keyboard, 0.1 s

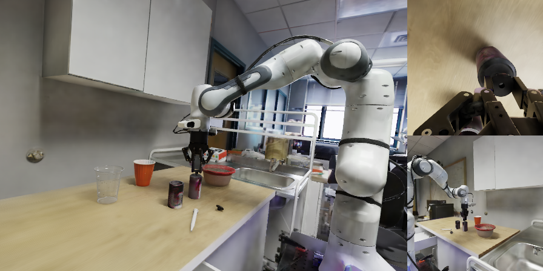R -10 194 813, 3 100 -1, 97 -3 -24, 31. Camera 464, 1 6 100, 100 -9 0

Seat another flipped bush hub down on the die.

> x30
